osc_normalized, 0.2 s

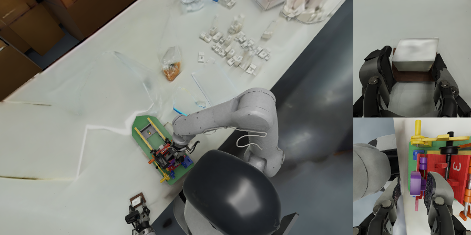R 267 4 212, -21 54 -82, 94 -11 -31, 35. L 273 300 37, 86 -31 -41, -33 -94 0, 53. Camera 209 44 1186, 20 -22 -95, -74 -68 0

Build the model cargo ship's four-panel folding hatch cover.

[0.000, 0.000, 0.000, 0.000, 0.000, 0.000, 0.40, 0.001, -0.002, 0.082, 0.000, 0.000, 0.000, 0.79]
